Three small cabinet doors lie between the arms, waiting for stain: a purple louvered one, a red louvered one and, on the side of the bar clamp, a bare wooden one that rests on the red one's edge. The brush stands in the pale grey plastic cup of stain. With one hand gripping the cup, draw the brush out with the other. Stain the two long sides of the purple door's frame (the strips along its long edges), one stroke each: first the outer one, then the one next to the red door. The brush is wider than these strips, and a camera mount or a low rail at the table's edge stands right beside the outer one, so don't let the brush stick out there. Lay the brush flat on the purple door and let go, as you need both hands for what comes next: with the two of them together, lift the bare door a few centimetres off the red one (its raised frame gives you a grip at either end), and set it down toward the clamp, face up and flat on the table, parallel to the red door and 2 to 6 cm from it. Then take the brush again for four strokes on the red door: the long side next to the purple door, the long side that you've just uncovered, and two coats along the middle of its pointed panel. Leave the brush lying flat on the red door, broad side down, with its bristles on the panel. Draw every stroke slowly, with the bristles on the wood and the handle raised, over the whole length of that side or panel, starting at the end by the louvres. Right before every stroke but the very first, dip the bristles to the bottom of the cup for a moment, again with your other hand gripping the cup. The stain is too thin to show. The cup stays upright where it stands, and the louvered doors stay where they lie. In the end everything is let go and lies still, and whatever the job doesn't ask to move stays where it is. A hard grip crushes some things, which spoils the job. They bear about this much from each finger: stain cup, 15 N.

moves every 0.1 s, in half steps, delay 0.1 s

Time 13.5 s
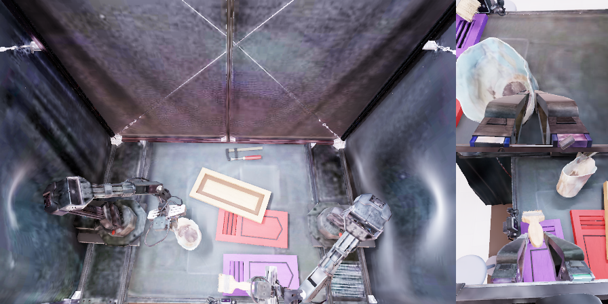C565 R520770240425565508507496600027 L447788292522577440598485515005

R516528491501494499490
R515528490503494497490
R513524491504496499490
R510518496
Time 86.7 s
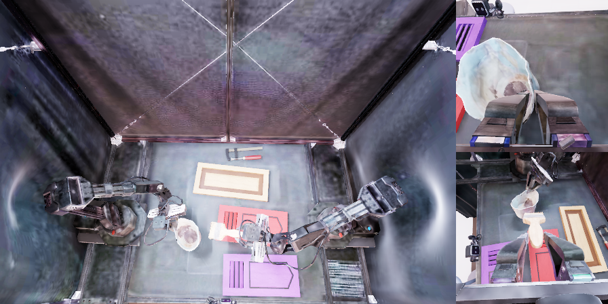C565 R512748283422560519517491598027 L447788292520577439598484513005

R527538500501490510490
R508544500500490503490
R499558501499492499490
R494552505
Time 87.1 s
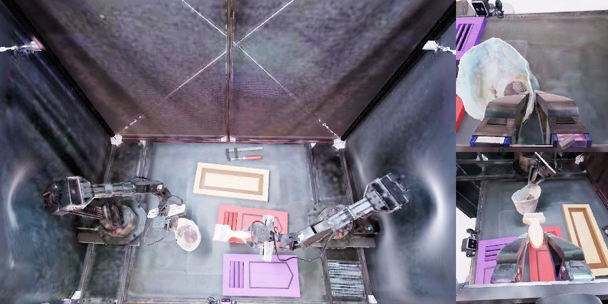C565 R516755283420557515513493599027 L447788292520577439598484513005

R493552507499496496490
R491550505499496496490
R491550505498496494490
R491542505500498494490
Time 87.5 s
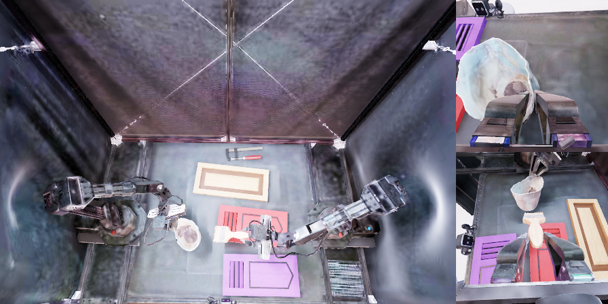C565 R515765284421560512511494599027 L447788292520577439598484513005

R494528502
R494522502500498497490
R493520501499498496490
R494522502
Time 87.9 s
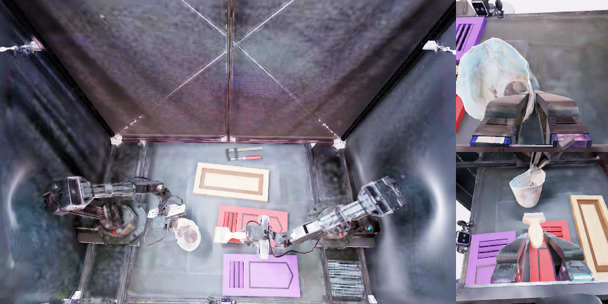C565 R515769285422562511510495599027 L447788292520577439598484513005

R494520502
R494520500500498497490
R494520502
R494518502497500497490
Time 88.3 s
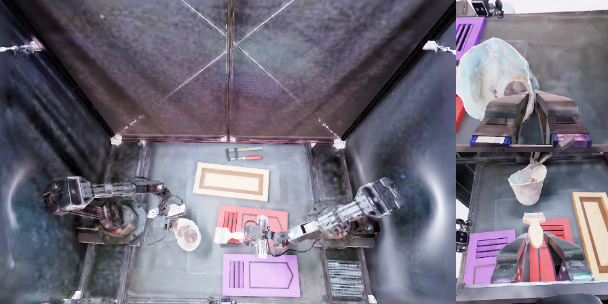C565 R514772285423563510509495599027 L447788292520577439598484513005

R496512501
R496506501
R497506500
R499504501
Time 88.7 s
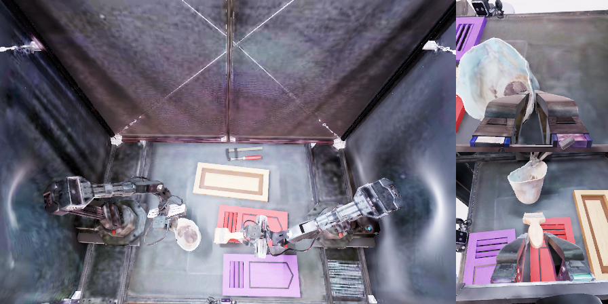C565 R514774285423563510510497599027 L447788292520577439598484513005

R497504503
R496502501
hold
hold
hold
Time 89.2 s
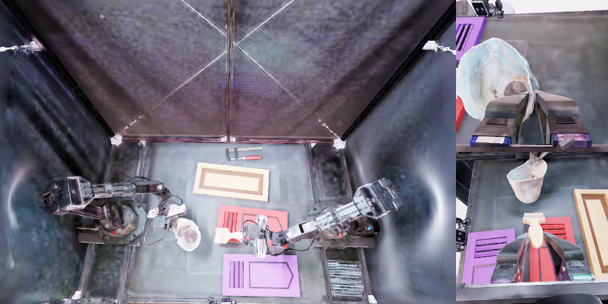C565 R514774285424564510510496599027 L447788292520577439598484513005

R496496498
hold
hold
R499496499
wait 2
R497504500
R497508500501500499490
R500516500
R500516503500500494490
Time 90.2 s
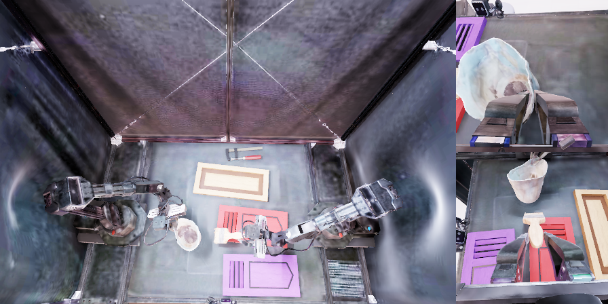C565 R513775285424564510509495599027 L447788292520577439598484513005

R501516501
R500514500499500496490
R508510500499500496490
R517506498498500494490
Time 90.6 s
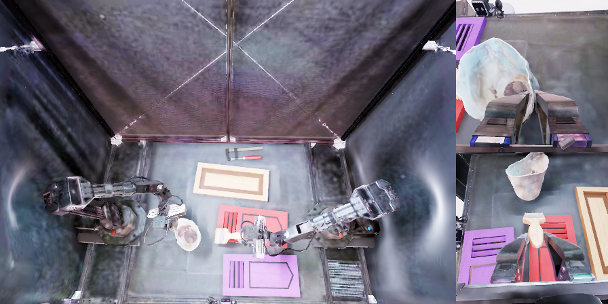C565 R513778285426566510509495600027 L447788292520577439598484513005

R528504499499500493490
R541502498498502491490
R550504496498500491490
R551506492496500490490
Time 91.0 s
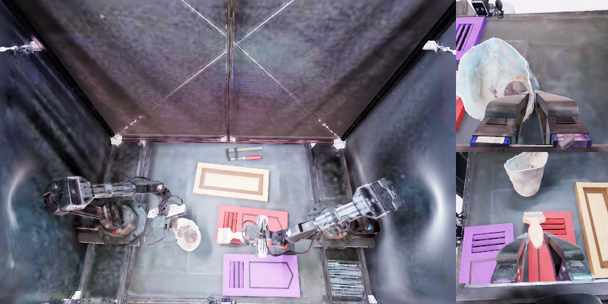C565 R518777286428569510509495599027 L447788292520577439598484513005

R553506493498500489490
R554506492498500489490
R554508492499498490490
R551508492499498490490
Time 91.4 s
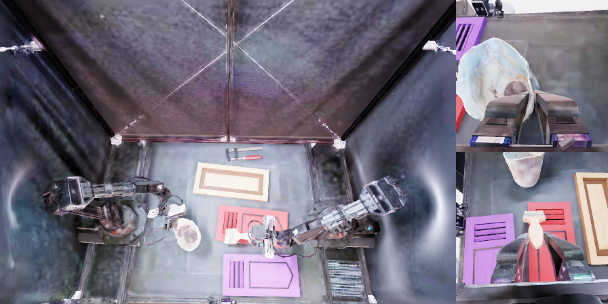C565 R525777285432573509510496599027 L447788292520577439598484513005

R553508493499498487490
R553510493499500487490
R554510492499500487490
R554512492499498487490
